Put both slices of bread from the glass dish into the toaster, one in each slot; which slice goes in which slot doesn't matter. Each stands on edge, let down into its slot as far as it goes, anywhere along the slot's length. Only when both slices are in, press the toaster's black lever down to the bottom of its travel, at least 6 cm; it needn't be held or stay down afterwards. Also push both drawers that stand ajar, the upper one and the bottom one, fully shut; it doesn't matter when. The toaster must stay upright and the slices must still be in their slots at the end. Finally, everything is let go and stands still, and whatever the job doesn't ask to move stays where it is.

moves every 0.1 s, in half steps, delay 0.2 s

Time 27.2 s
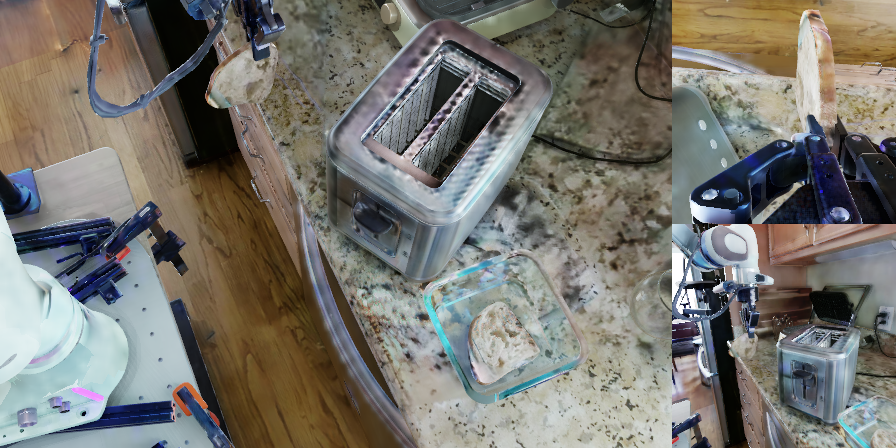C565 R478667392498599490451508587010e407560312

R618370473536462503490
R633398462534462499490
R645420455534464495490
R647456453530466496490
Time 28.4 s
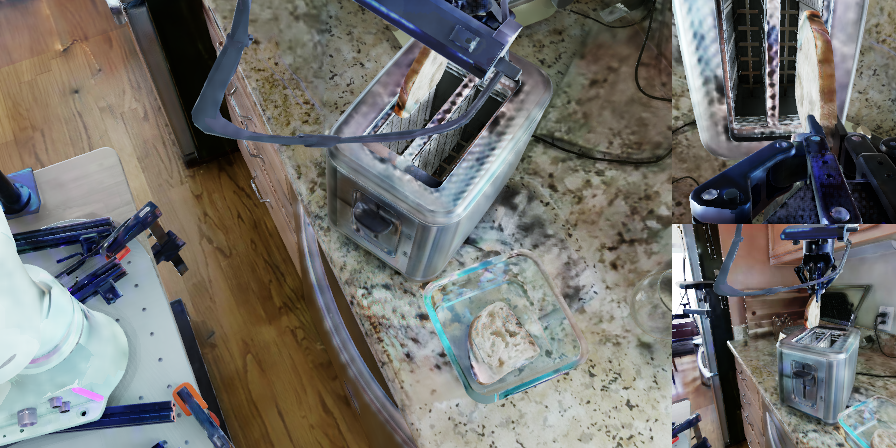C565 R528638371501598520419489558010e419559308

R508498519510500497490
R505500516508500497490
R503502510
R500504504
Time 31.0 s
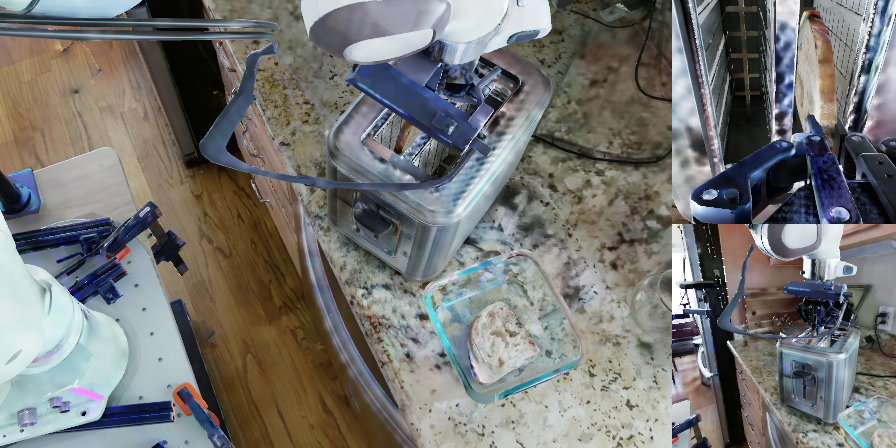C565 R530664373504596526419487558010e425560311

R502496502
hold
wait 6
R498500500500502502514
R498500500500502502512
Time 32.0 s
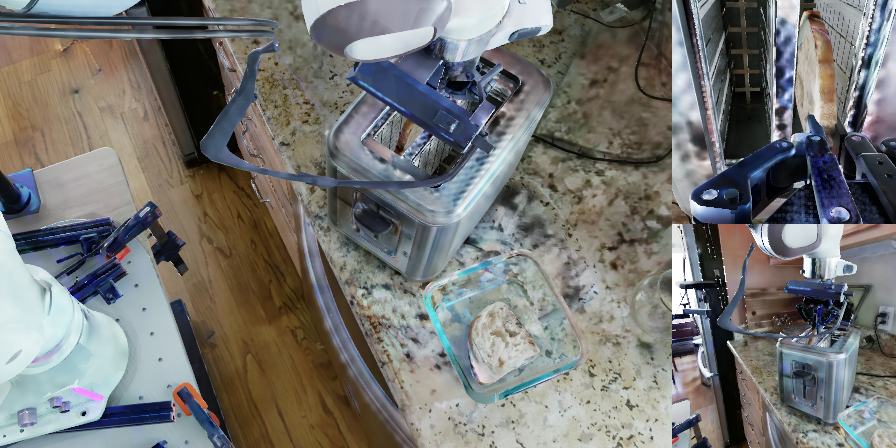C565 R530664373504596526419488558010e425560311

R498490500500500500512
R498480500
R502460494500506502500
R503444486500510504500
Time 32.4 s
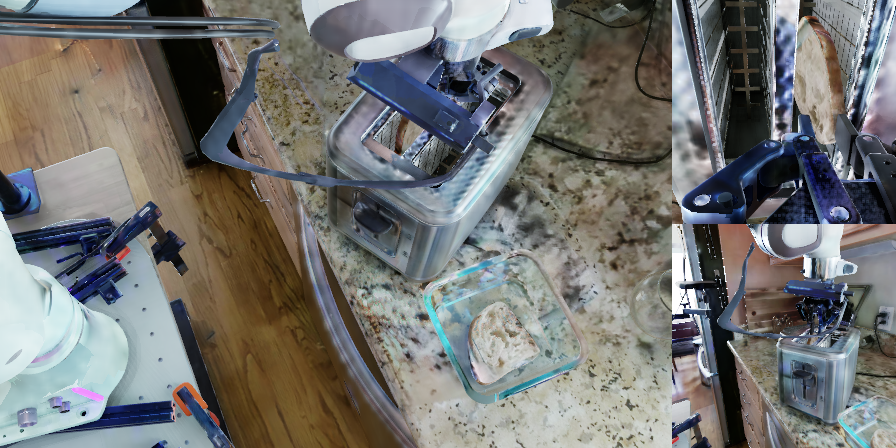C565 R531663374504596527419488558022e425560311

R513434463501526510500
R522428442499540514500
R539434409498560522500
R553442382496574526500
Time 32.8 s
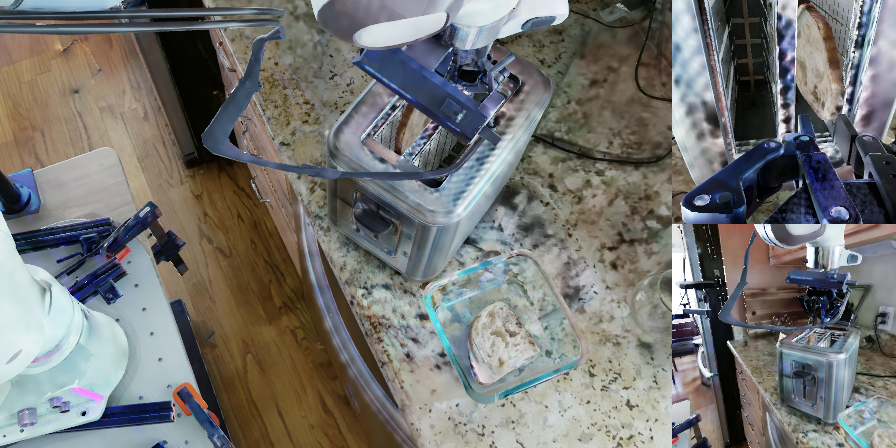C565 R533656372504596528423485563022e424560310

R562460365492586531500
R567478358491590533500
R566506363491592535500
R566528367489592537500
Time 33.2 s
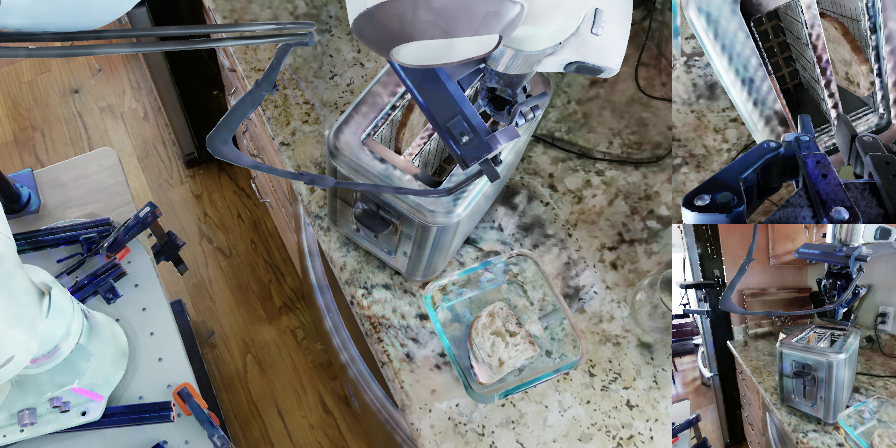C565 R540647357503596529453476585022e425560308

R560554371487592539500
R557570375487592541500
R549588382487590543500
R543600386487590545500
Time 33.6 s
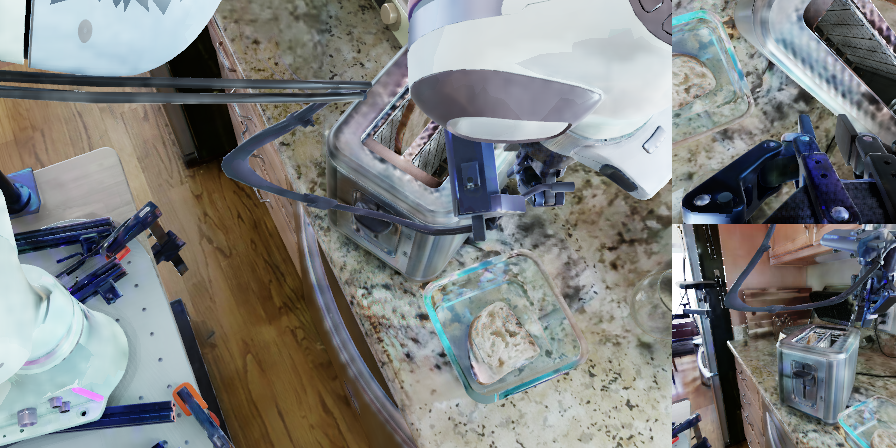C565 R549649337500596527500473596022e432561308

R538614393489592545500
R534622397489592545500
R529622404489588541500
R525620410489584539500
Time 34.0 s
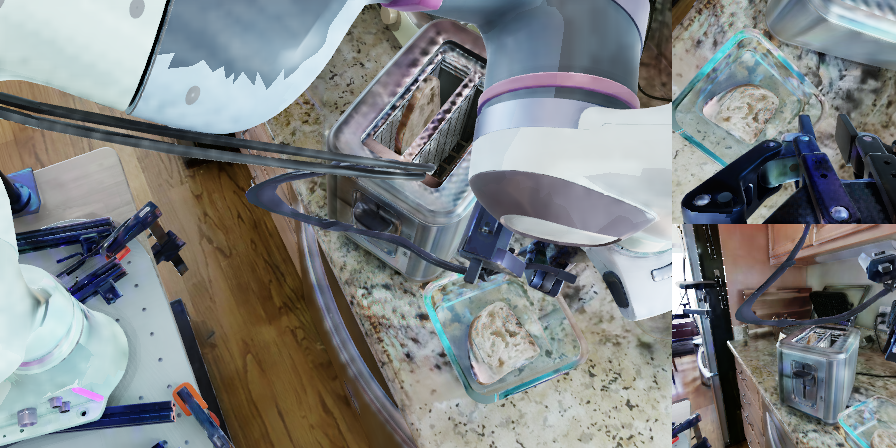C565 R555666318491596525552483584022e445566310

R519598428491568533500
R516578443492556529500
R509546467496536520500
R507522483497522512500
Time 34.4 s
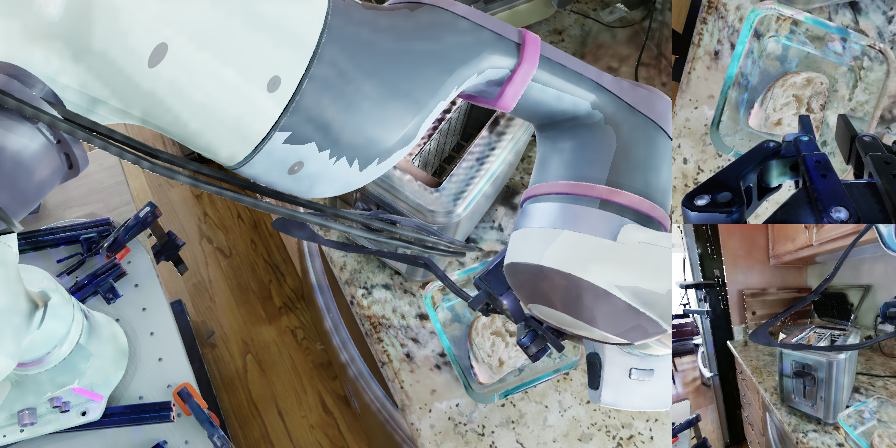C565 R557680307486596525578495563022e456571311

R502506496499512508500
R498500500500508506500
R496500500500506506500
R494502498500506506500
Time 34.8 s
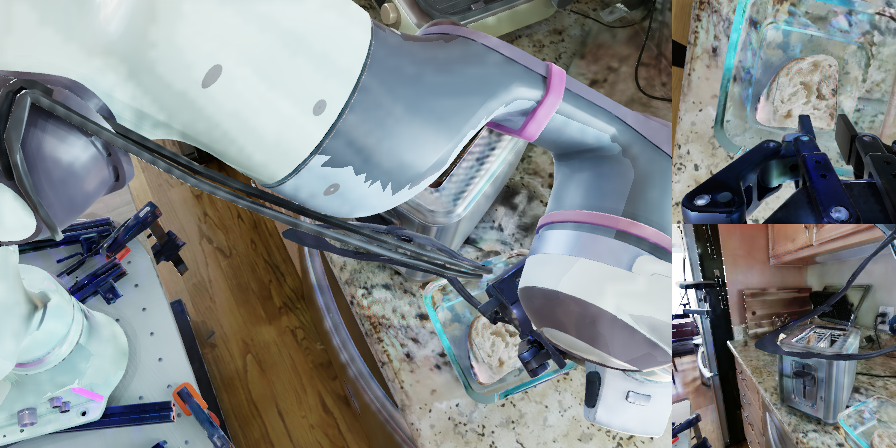C565 R559684304484596525583499555022e460574311

R496504498500504506500
R498504496
R500504498
hold
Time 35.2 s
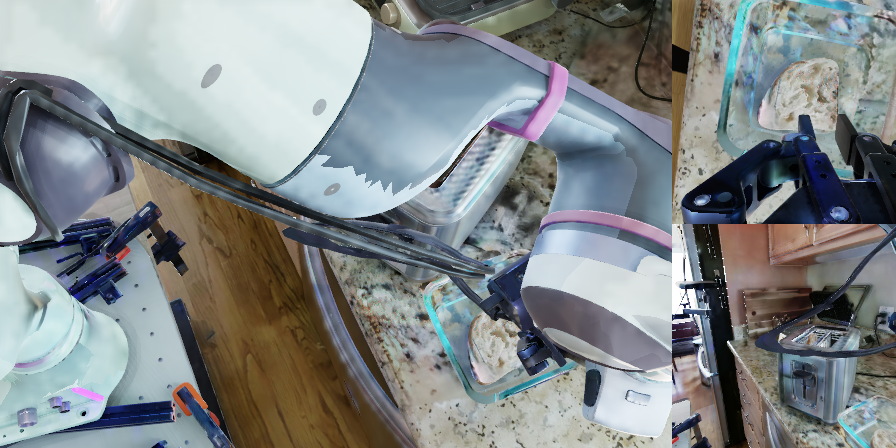C565 R558684304483595525585501553022e461574311

hold
hold
hold
hold
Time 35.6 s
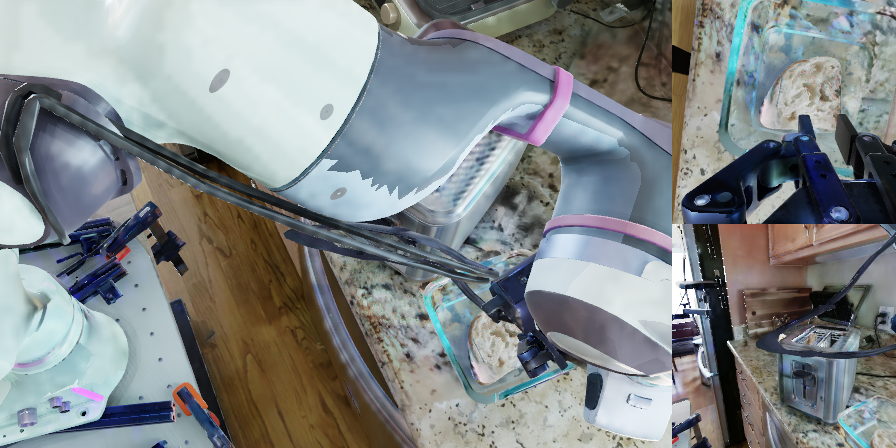C565 R558685303482595525585502553022e461575311

hold
hold
R487520519498502498540
R477542540498504498540
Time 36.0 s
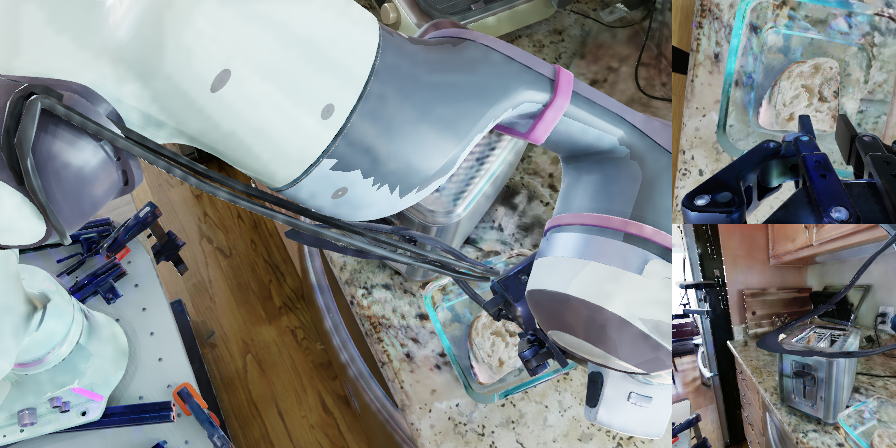C565 R558684304482595525585502553022e462575311

R466562559496504496540
R459576569496506494540
R459582567495506492532
R460582559495506492524
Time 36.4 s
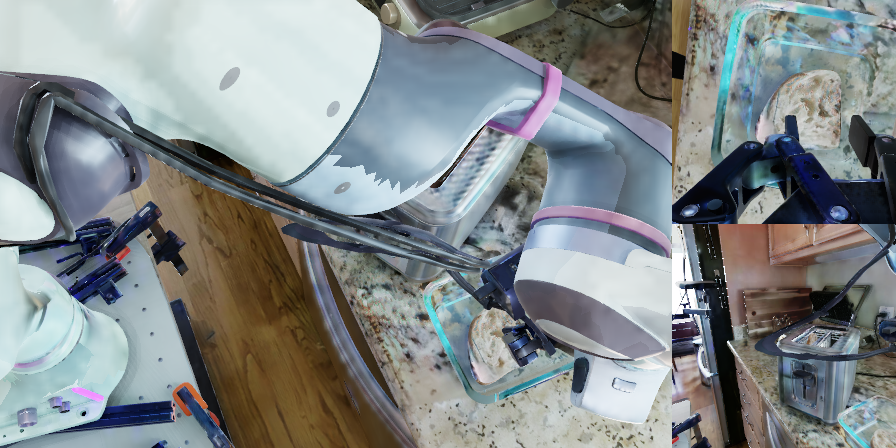C565 R556689309481595525585503552046e462575312

R469576541497506492516
R478570524497504492507
R487562509497504492500
R494558498497502492500
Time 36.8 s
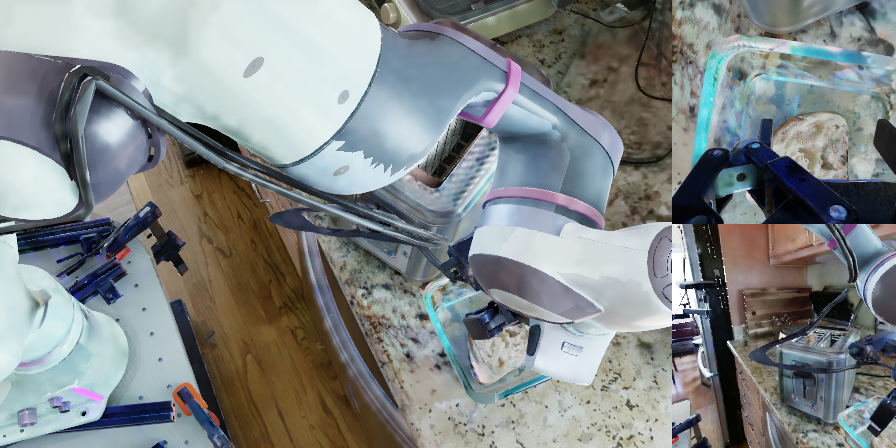C565 R551701318482595524586503550074e462575315

R501546488498502494500
R504534480500500494500
R508524473499498492500
R512518469499498492500
